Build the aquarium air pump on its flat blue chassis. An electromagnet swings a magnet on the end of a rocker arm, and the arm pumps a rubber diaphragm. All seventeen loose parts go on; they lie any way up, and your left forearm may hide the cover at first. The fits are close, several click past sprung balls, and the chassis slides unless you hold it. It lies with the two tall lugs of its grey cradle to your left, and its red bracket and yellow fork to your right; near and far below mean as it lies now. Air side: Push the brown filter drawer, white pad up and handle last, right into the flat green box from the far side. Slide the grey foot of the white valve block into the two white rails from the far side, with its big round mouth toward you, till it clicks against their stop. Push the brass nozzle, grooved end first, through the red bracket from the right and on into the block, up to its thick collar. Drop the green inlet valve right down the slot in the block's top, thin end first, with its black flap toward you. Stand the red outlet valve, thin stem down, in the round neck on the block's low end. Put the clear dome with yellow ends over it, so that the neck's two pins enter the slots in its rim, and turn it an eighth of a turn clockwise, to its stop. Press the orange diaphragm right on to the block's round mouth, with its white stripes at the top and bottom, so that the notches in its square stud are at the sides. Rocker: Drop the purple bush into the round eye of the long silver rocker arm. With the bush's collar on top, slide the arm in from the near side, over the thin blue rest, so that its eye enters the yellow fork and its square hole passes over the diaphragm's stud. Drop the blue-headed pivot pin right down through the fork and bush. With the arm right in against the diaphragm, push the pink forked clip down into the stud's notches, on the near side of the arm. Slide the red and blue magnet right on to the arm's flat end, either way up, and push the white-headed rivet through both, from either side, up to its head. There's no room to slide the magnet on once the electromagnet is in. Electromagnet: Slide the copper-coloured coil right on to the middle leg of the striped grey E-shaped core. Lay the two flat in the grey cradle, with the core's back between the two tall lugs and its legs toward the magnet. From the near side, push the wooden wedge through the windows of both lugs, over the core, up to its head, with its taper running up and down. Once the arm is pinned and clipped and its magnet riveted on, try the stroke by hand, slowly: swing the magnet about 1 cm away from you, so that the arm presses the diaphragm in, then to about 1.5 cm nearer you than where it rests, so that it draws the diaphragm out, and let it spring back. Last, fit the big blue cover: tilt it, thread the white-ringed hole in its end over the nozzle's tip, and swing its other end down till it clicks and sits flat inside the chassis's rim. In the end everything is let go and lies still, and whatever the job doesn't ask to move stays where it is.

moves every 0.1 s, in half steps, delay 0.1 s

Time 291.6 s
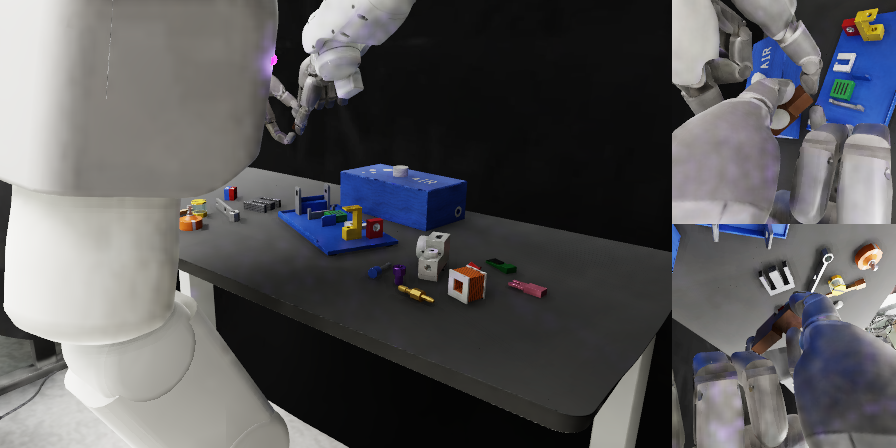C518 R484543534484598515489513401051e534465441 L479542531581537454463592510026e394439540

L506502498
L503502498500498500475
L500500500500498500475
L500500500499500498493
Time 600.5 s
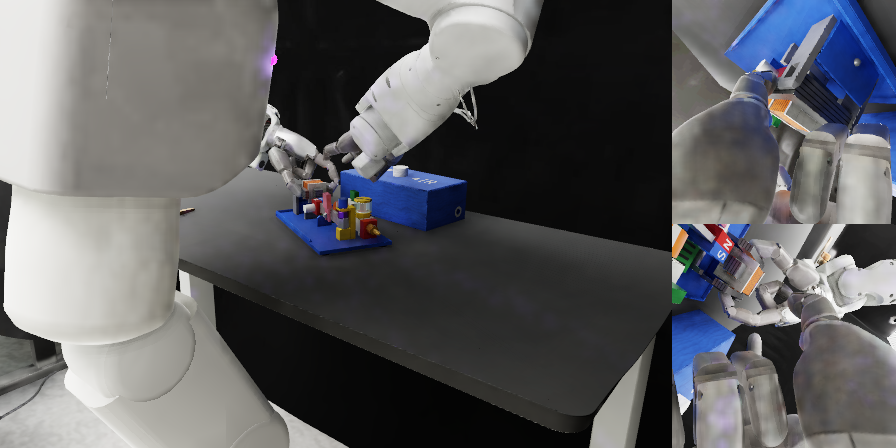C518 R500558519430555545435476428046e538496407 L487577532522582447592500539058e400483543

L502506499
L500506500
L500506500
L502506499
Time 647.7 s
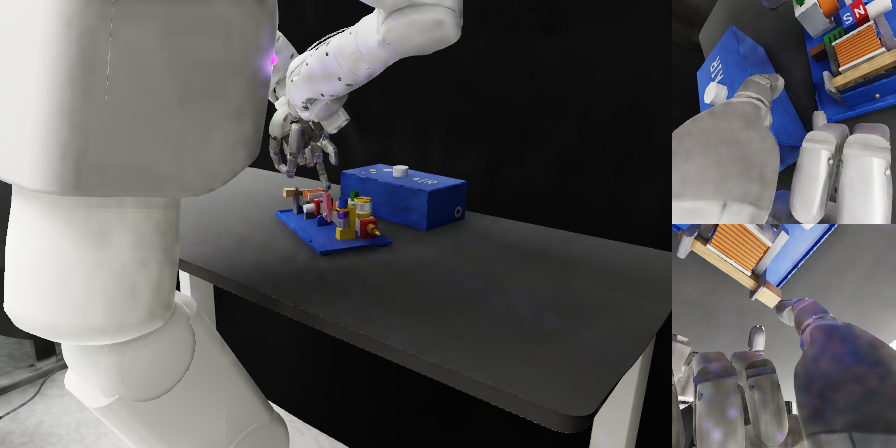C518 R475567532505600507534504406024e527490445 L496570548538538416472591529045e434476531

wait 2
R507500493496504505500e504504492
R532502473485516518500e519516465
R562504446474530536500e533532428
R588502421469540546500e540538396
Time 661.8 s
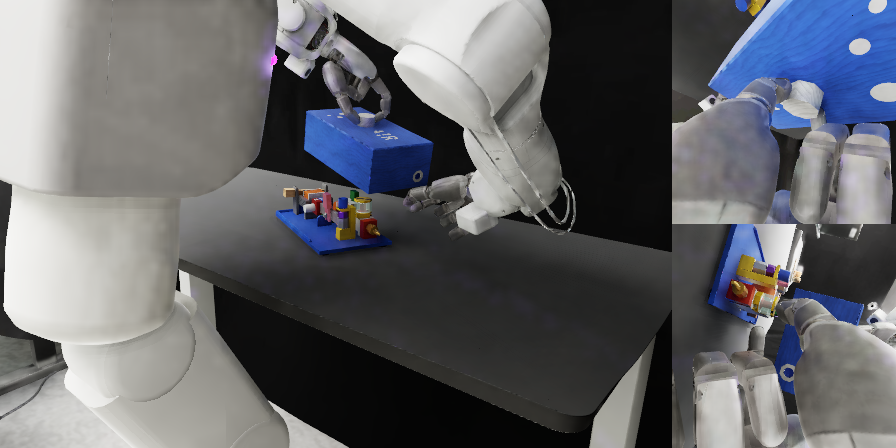C518 R531570477411535530455450426025e528506381 L512538516510599486587498549030e424438531

L485500479504504502490
L485502479504504502490
L483502480504504502490
L487500485
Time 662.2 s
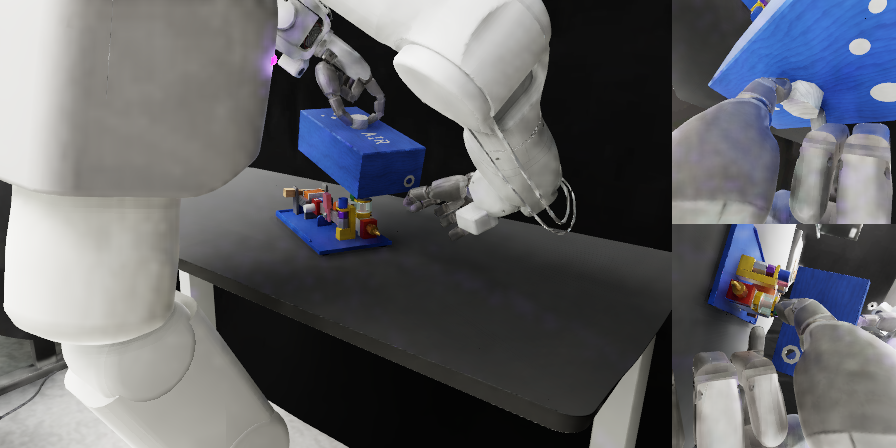C518 R531570477411535530455450426025e528506381 L509538511508599489589498546030e424436530

L490500485503504500490
L489502484e510484483
L489502484504502502490e510482483
L490500485504504502490
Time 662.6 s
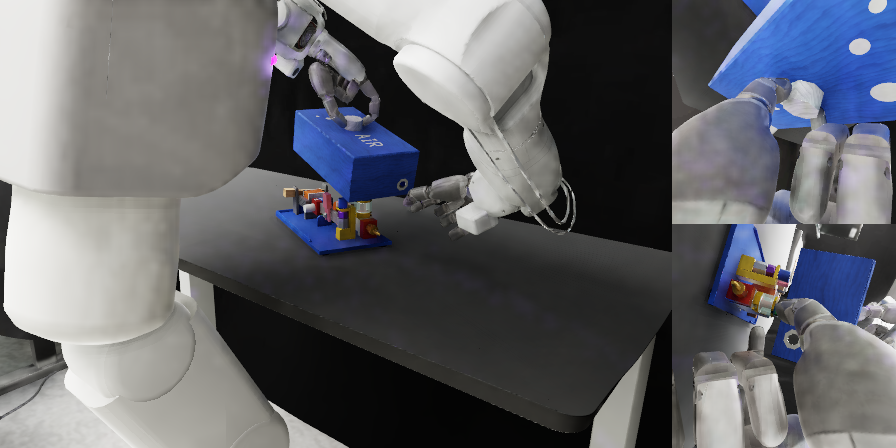C518 R531570477411535530455450426025e528506381 L506538508508599490590497544030e425434528

L490500490
L491500491501502502490
L493502490
L493502490503502500490
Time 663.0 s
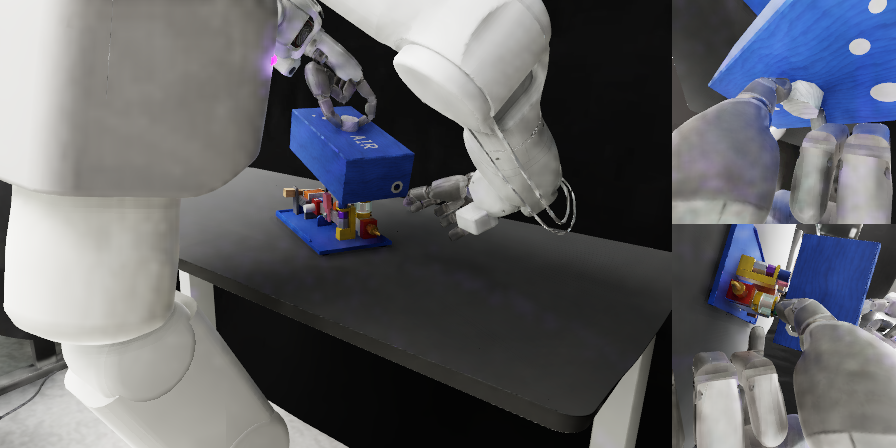C518 R531570477411535530455450426025e528506381 L504538505506599491591498542030e425433527

L494500492e508488487
L495500493501502502490e508488487
L494500492
L494502495
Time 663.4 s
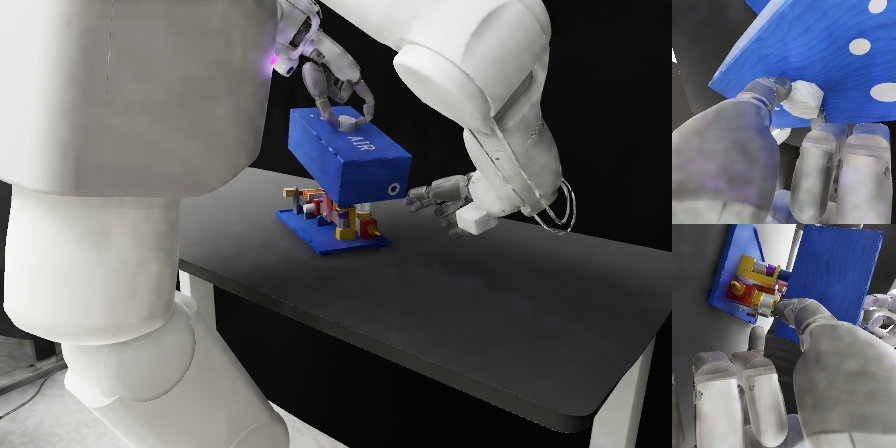C518 R531570477411535530455450426025e528506381 L503538503506600492591498541030e426431526

L495502496503500500490
L497500495
L497500495500502500490
L495502493
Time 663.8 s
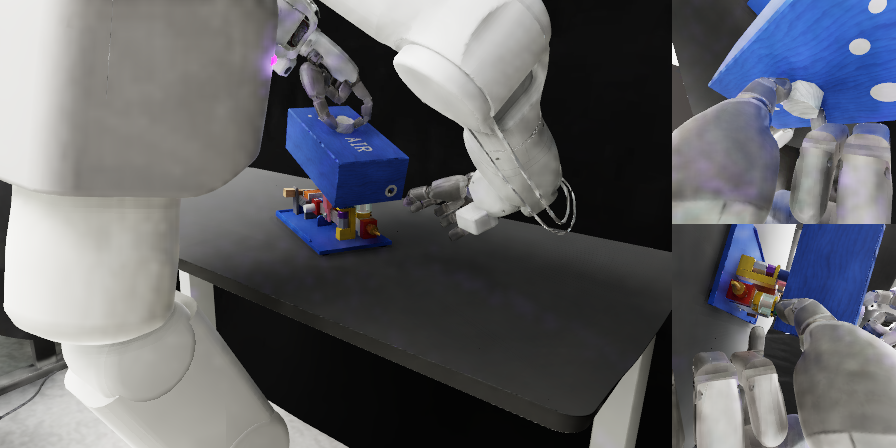C518 R531570477411535530455450426025e528506381 L502538502505600493592498540030e427430525

L495502493501502502490
L495500496
L495500496
L497500495
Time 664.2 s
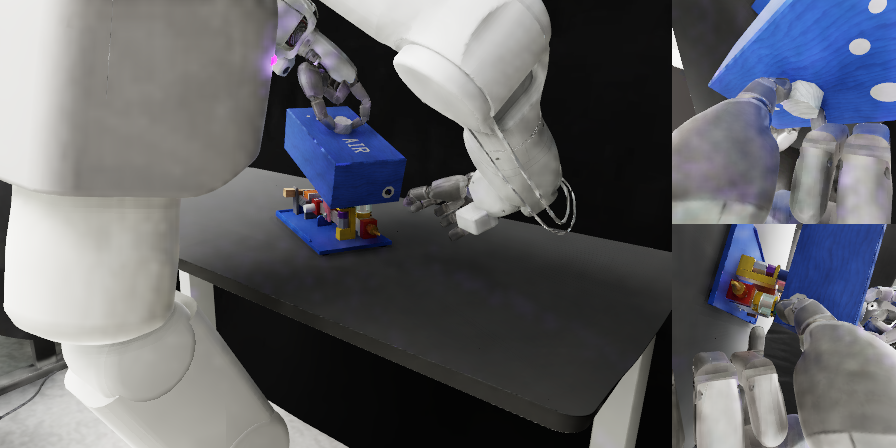C518 R531570477411535530455450426025e528506381 L501538501504600493592498539030e427430525

L497500495503502500490
L498502497
L499502498
hold
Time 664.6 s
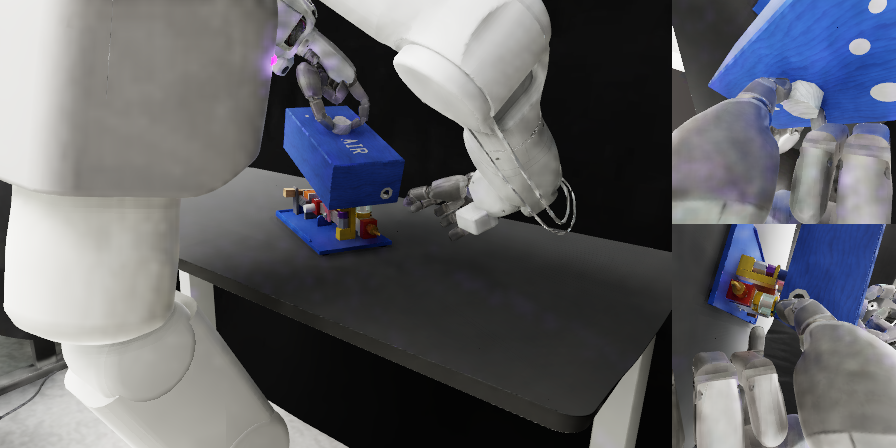C518 R531570477411535530455450426025e528506381 L501538500504600494592498538030e427430524

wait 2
L498508501
L498516501
L500518500
L500516500
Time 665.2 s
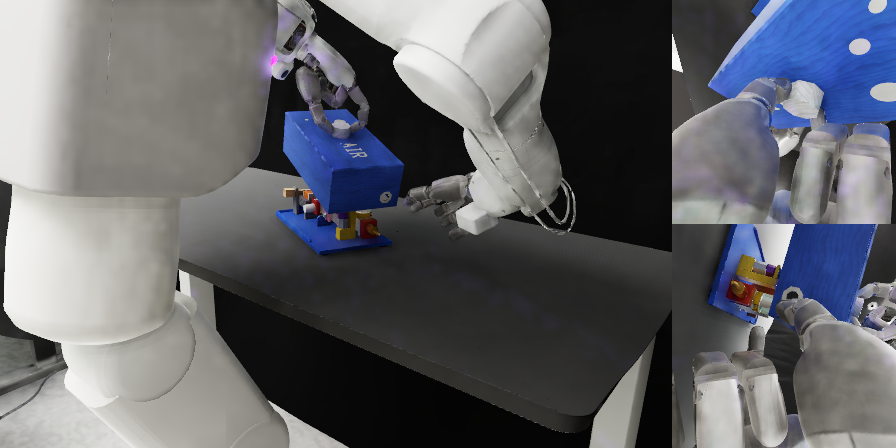C518 R531570477411535530455450426025e528506381 L500540500504600495592498538030e428431524

L498514501
L498514501
L500512500
L500510500
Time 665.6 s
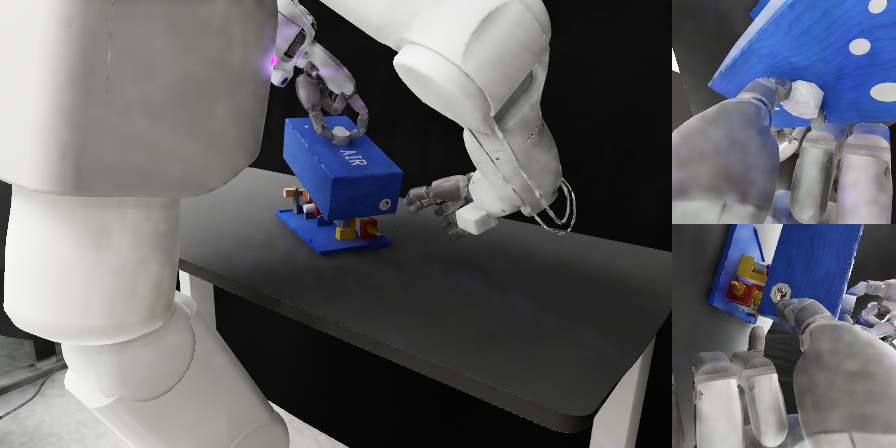C518 R531570477411535530455450426025e528506381 L500543500504600495592498538030e430433525

L500510500
L500510500
L498508501
L498504501
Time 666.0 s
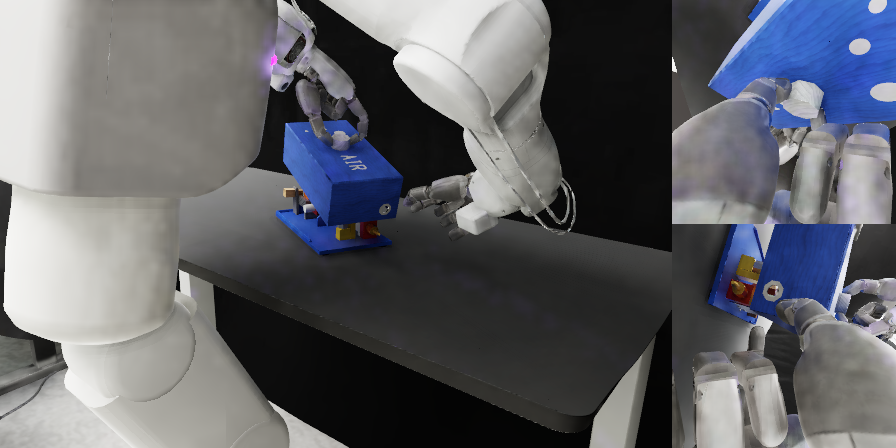C518 R531570477411535530455450426025e528506381 L500546500504600495592498538030e431434525

L500504500
L500506500
L500508500
L500508500
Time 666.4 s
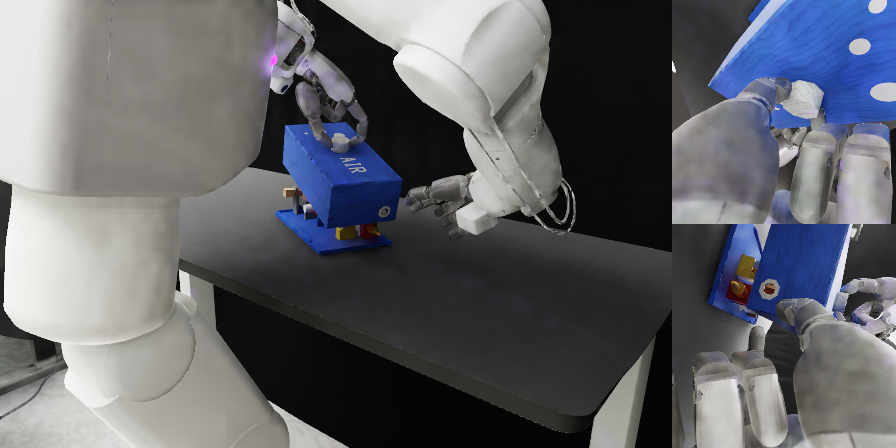C518 R531570477411535530455450426025e528506381 L500547500504600495592498538030e431435525

L500506500
L500506500
L500508500
L498508501
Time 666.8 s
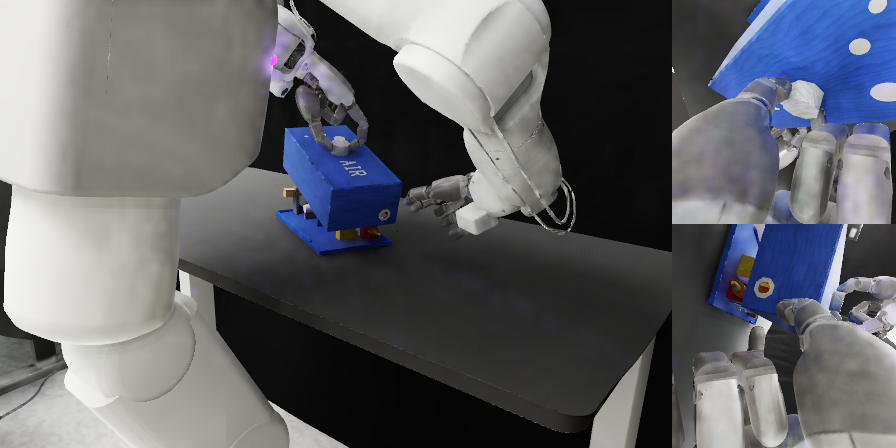C518 R531570477411535530455450426025e528506381 L500548500504600495592498538030e432436525

L500506503
L501504502
hold
hold
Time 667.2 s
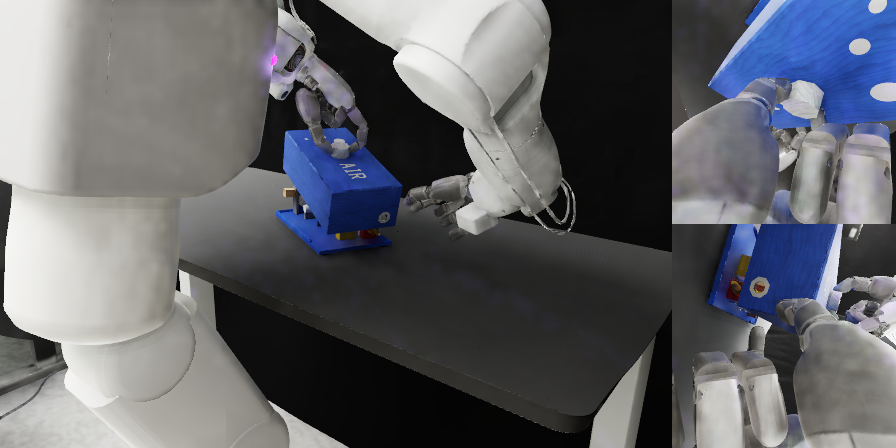C518 R531570477411535530455450426025e528506381 L500549500504600495592498538030e432437525

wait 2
L500510500
L498520501
L498520501
L498518501
L498518501
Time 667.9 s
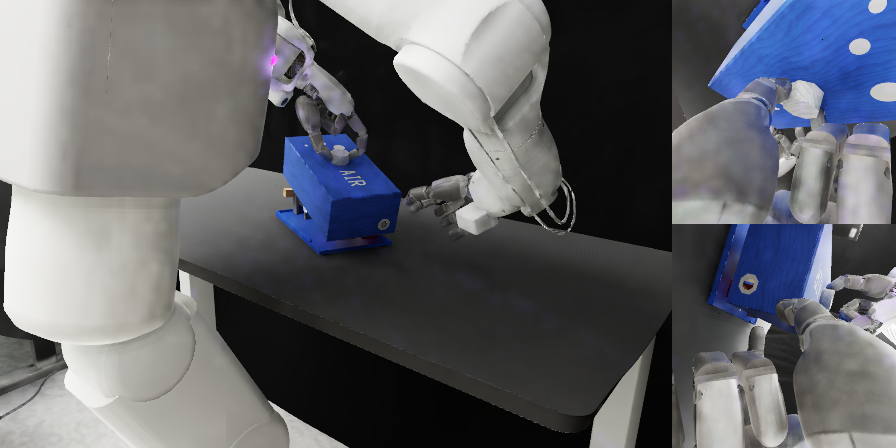C518 R531570477411535530455450426025e528506381 L500553501504600495592498538030e434440525

L498516501
L498510501
L500508503
L499510506e495514511
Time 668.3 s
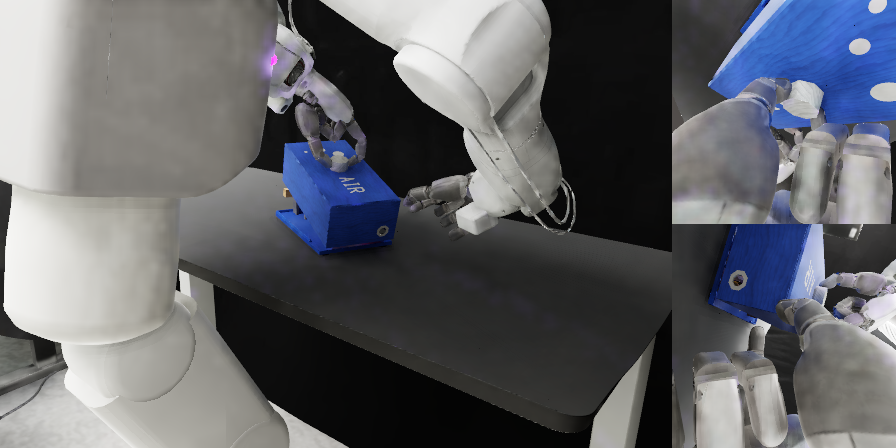C518 R531570477411535530455450426025e528506381 L500556501504600495592498538030e435442526

L498510504e494514512
L497506507
L496502508
L496502505
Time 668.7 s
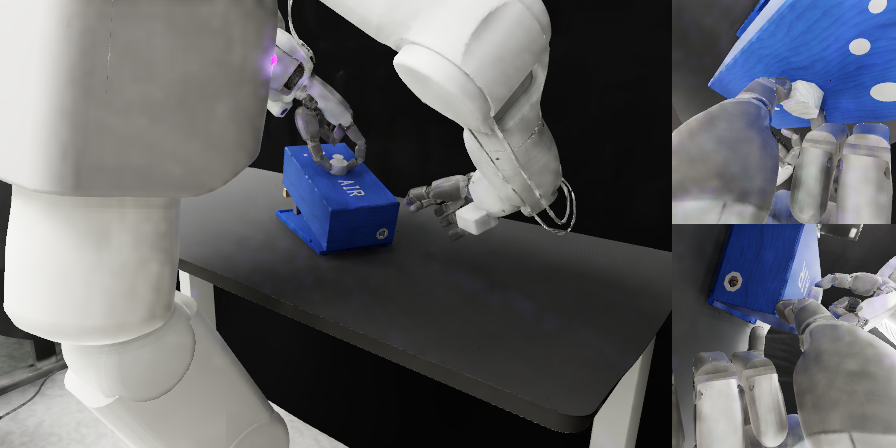C518 R531570477411535530455450426025e528506380 L499557502504600495592498538030e434444527

L499500506
L497500507
L497500507
L498500504
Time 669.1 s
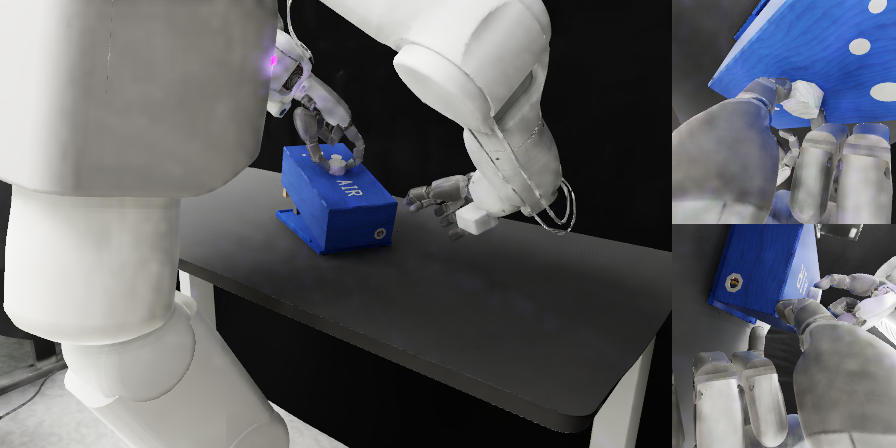C518 R531570477411535530455450426025e528506380 L499557504504600495592498538030e433444527

L498500504
L496498505
L497498507
L499500506
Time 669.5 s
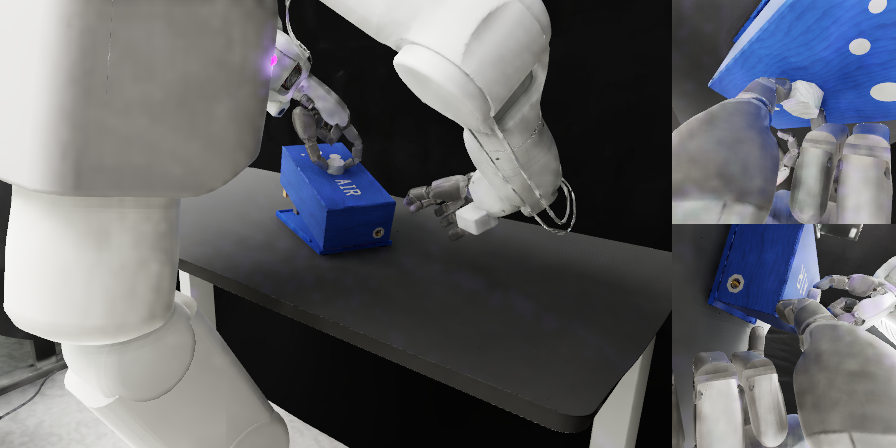C518 R531570477411535530455450426025e528506380 L498557505504600495592498538030e433443528

L498500504
L498500504
L499500506
L499500506
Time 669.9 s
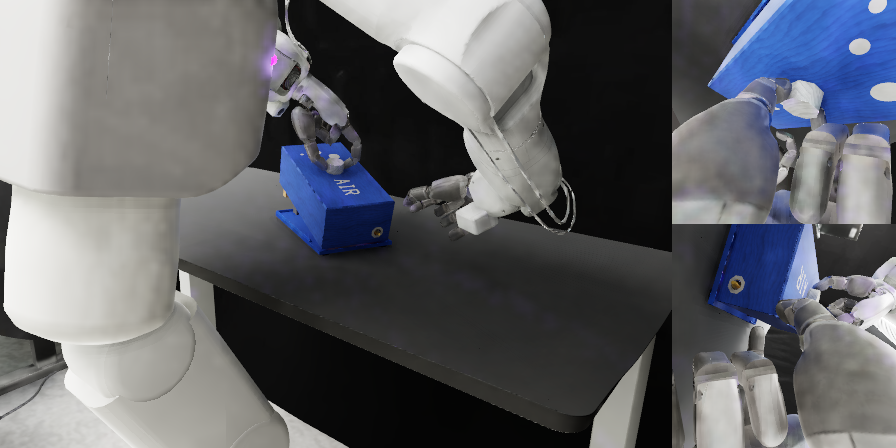C518 R531570477411535530455450426025e528506380 L498557506504600495592498538030e432443528

hold
hold
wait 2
L498500504
L495502511
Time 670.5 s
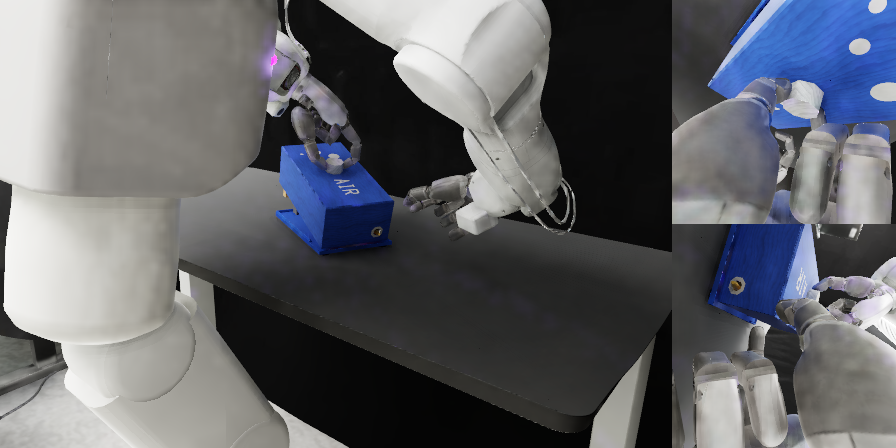C518 R531570477411535530455450426025e528506380 L497558506504600495592498538030e432443529

L497504510496498498490
L497506507493498497490
L496508505493500497490
L496506505493500497490
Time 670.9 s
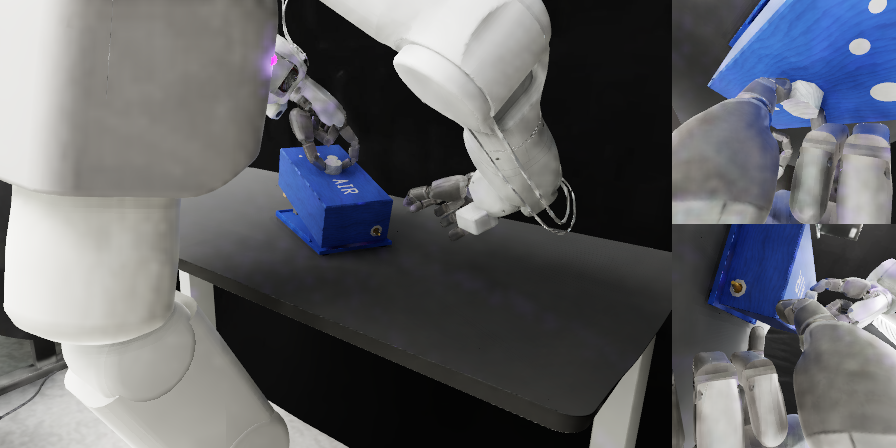C518 R531570477411535530455450426025e528506380 L497558508506599492592498539030e430445530

L496506505494500499490
L499508506494500499490
L498508504493500497490
L496506505495500496490
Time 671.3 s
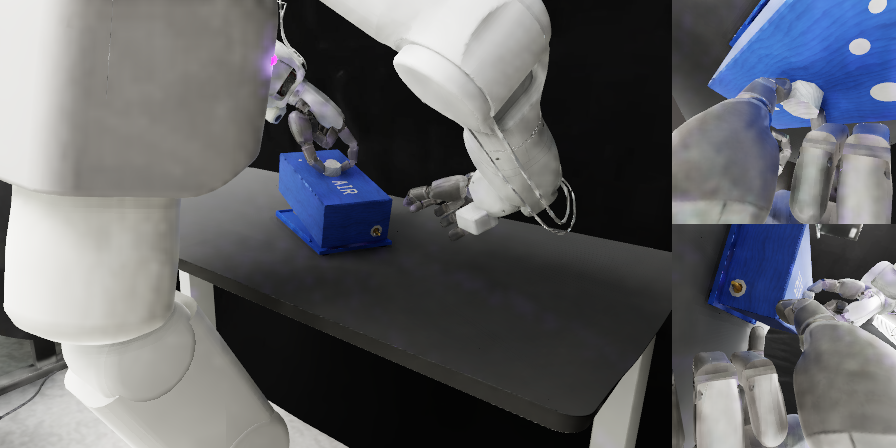C518 R531570477411535530455450426025e528506380 L496560509507599487592498539030e428447532

L498504504
L498504501497500500490
L498506501494500499490
L498506504
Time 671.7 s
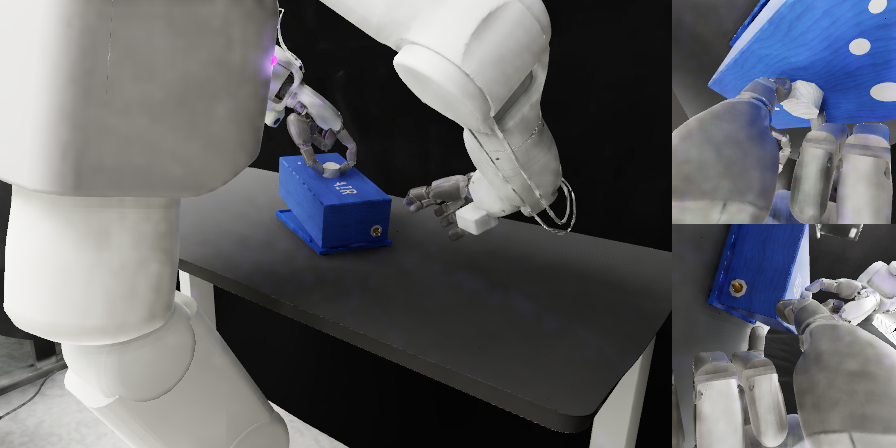C518 R531570477411535530455450426025e528506380 L496561510509598484592498539030e427448533

L498506504496500498490
L497506502494500499490
L497504502
L500504503496500498490
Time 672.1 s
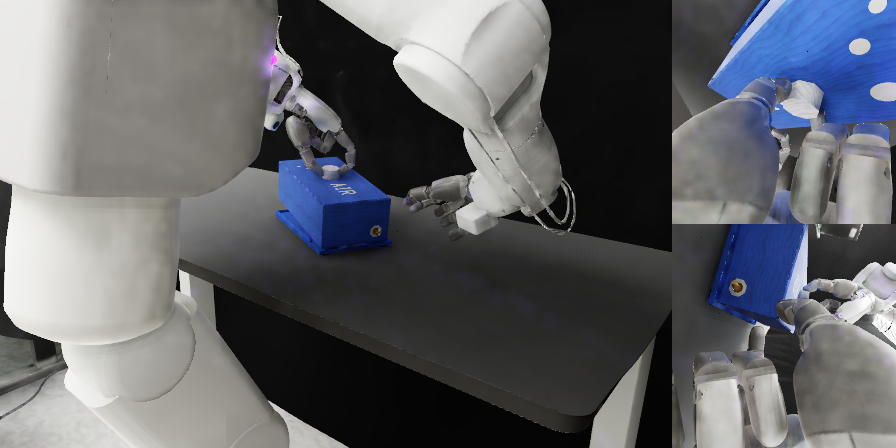C518 R531570477411535530455450426025e528506380 L496562511510598481592498539030e426450534

L500506503
L497506502497500500490
L498504501494500499490
L497506502
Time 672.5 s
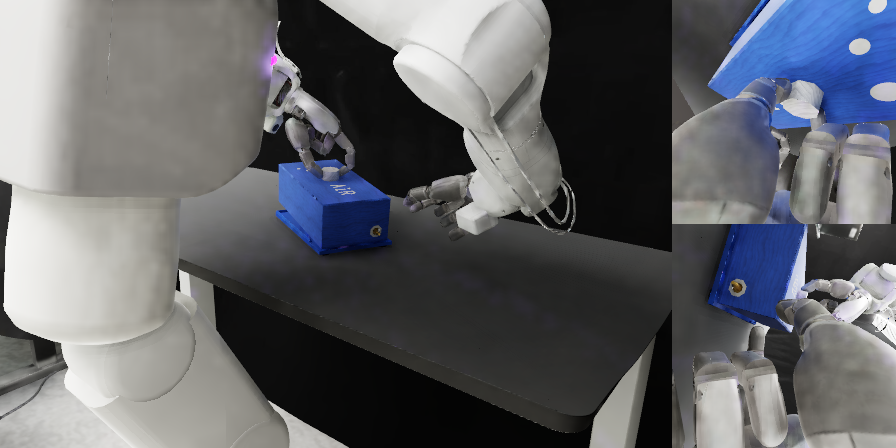C518 R531570477411535530455450426025e528506380 L495563512511597478592498539030e425451535

L498504501497500500490
hold
hold
hold
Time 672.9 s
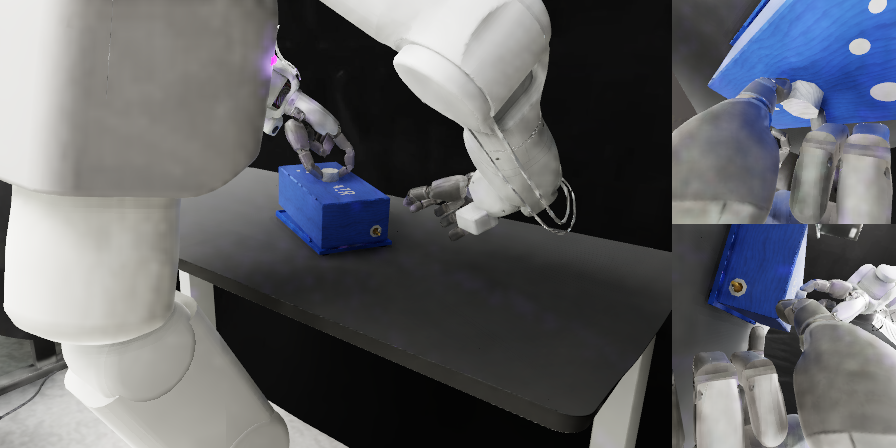C518 R531570477411535530455450426025e528506380 L495563512511597477592498539030e424452536

hold
L498504501497498500490
L500504503
L500504503496500498490
L497504502
L497504502496500498490
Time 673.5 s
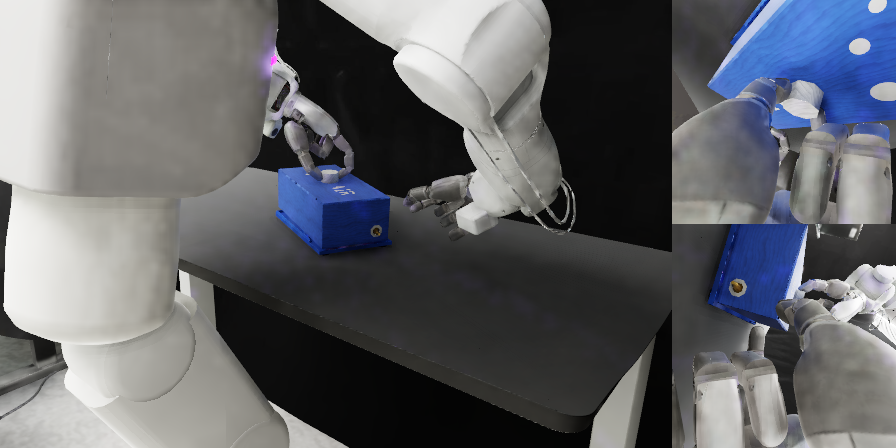C518 R531570477411535530455450426025e528506380 L495564512512596475592499539030e424454537

L500504503
L500504503497500500490
L498504501496500498490
L500504500
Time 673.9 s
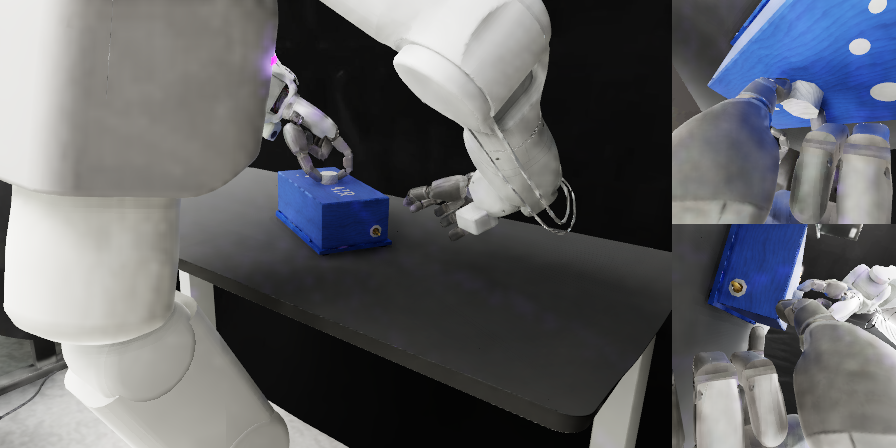C518 R531570477411535530455450426025e528506380 L495565513513595472592498539030e423455537

L500504500
L498504501497500500490
L498504501
L498504501
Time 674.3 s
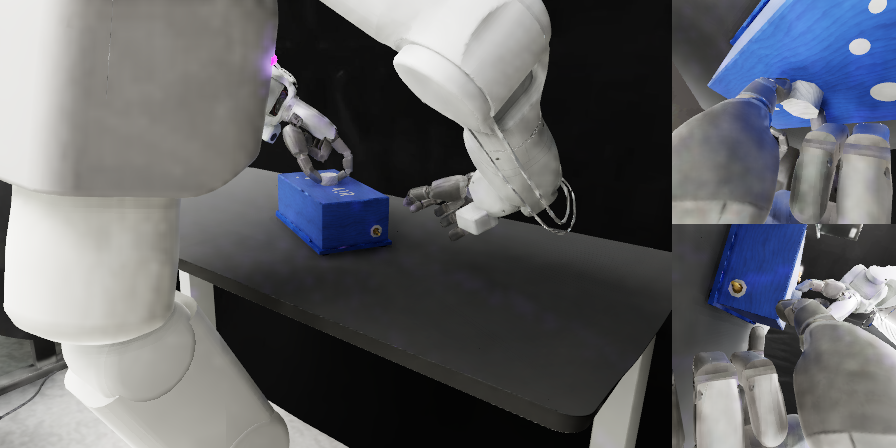C518 R531570477411535530455450426025e528506380 L495565513514595471592498540030e422456538

L498504501497500500490
L498504501
hold
hold
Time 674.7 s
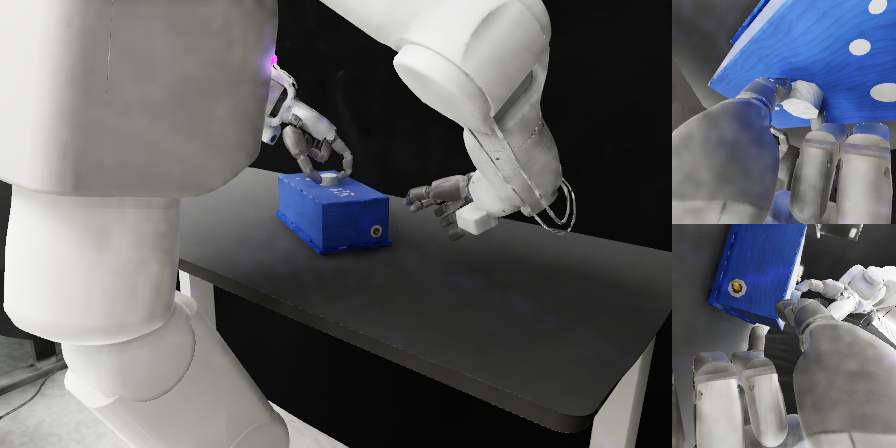C518 R531570477411535530455450426025e528506380 L495566513515594469592498539030e422457538

hold
L499502498500500500515
L499502498500500500515
L498502501500500500513
hold
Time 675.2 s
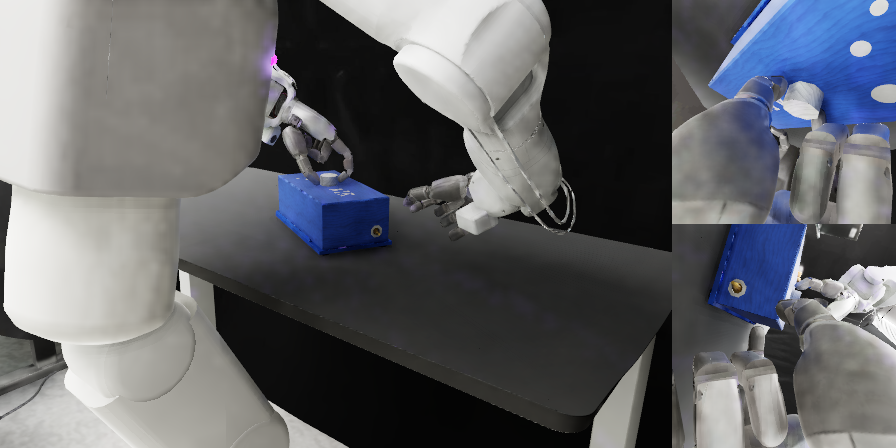C518 R531570477411535530455450426025e528506380 L495566513515594469592498539040e422457538

L498490501
L500480503
L499474506
L498472504
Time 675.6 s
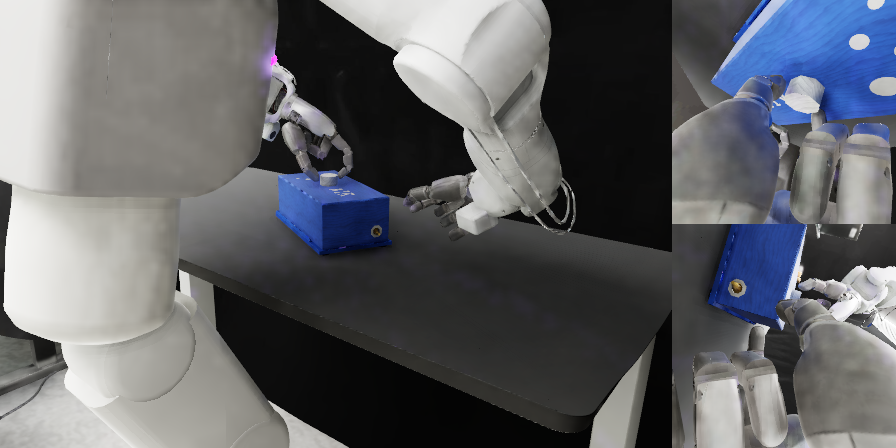C518 R531570477411535530455450426025e528506380 L494563514515594469592498539040e421455538

L499472506
L499472506
L499472506
L499482506
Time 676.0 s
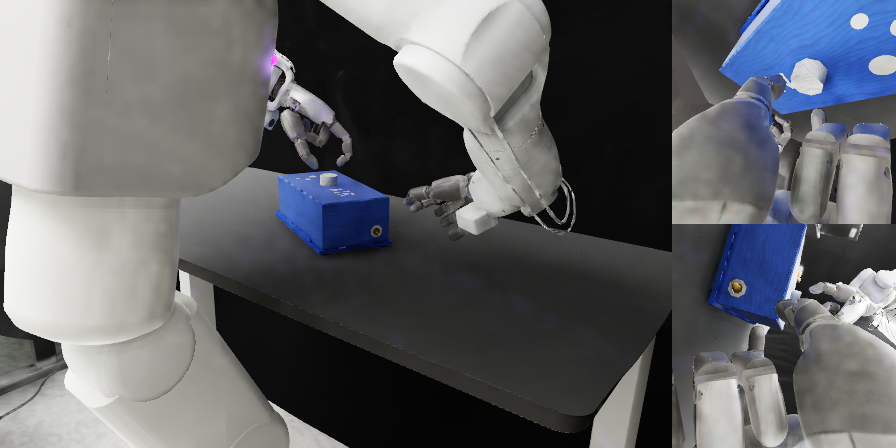C518 R531570477411535530455450426025e528506380 L494557515515594469592498539040e418450539

L498482504
L498476504
L499472506
L500482503
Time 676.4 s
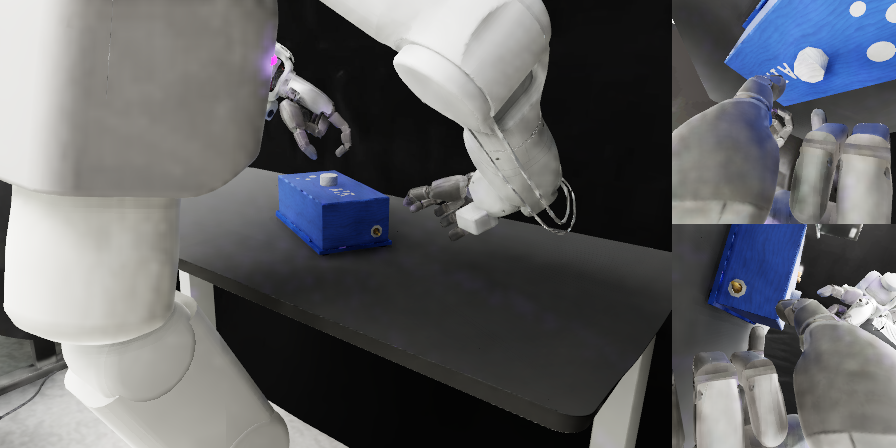C518 R531570477411535530455450426025e528506380 L493553516515594469592498539040e416447539

L501494502
hold
hold
hold
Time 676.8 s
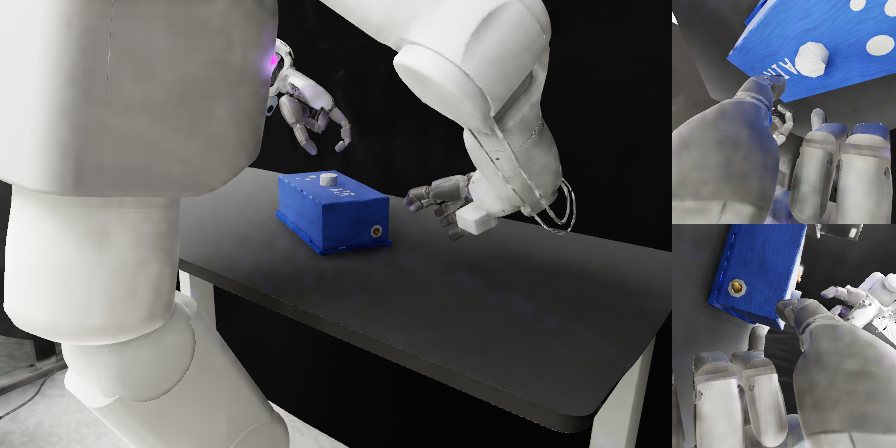C518 R531570477411535530455450426025e528506380 L493551516515594469592498539040e415446538

hold
hold
hold
hold
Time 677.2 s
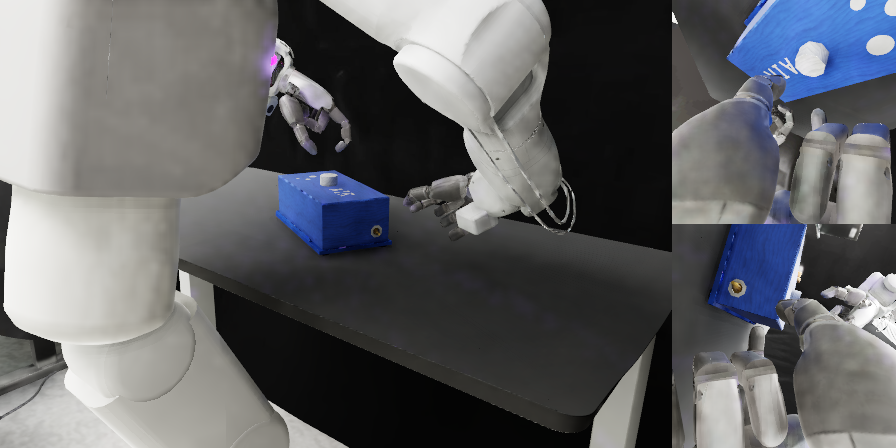C518 R531570477411535530455450426025e528506380 L493551516515594469592498539040e415446538

hold
hold
hold
hold
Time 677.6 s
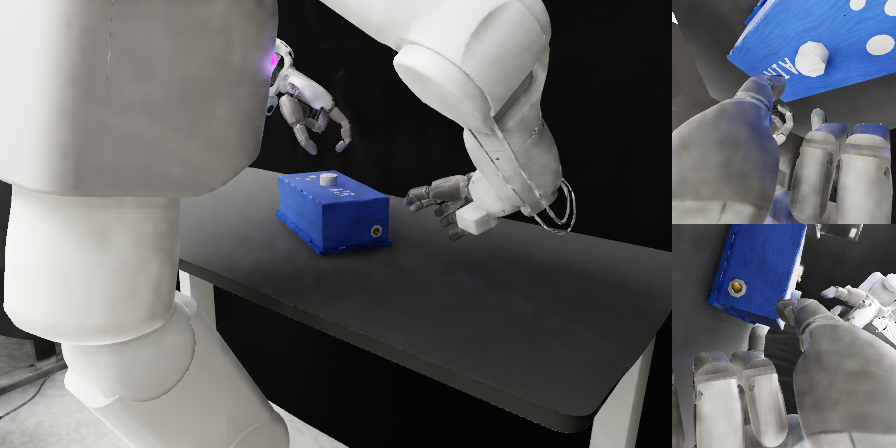C518 R531570477411535530455450426025e528506380 L493551516515594469592498539040e415446538

hold
hold
hold
hold
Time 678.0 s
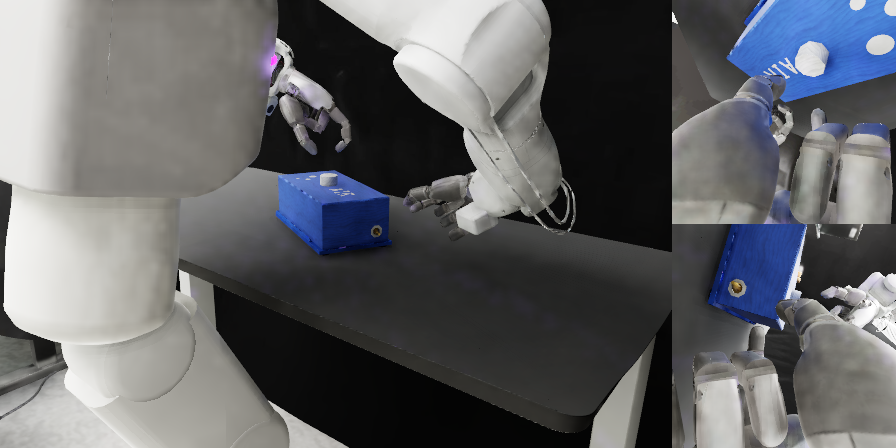C518 R531570477411535530455450426025e528506380 L493551516515594469592498539040e415446538

done
